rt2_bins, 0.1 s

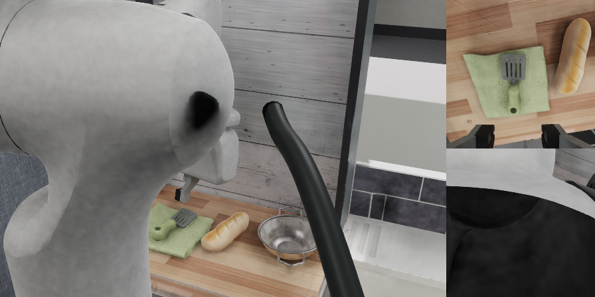R 292 83 89, -27 5 -96, -20 -98 0, 40. Camera -254 -236 463, 83 35 -44, 39 -92 0

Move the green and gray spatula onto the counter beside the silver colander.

0 128 129 126 128 129 128 120
